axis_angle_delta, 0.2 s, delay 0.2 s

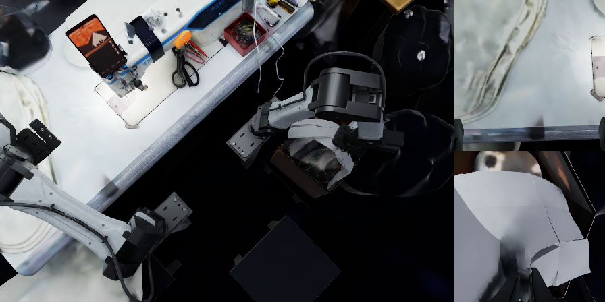R -216 -386 -70, 4 -8 -100, -97 -25 -1, 8. L 284 253 308, 47 -1 -88, -2 -100 0, 98. Camera -117 42 1075, 13 -12 -98, -70 -72 0

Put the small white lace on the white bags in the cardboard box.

right position: -4.1 -1.0 -5.2; rotation: 0.88 0.46 0.10 4.3; gripper: 0.0
left position: 0.0 0.0 0.0
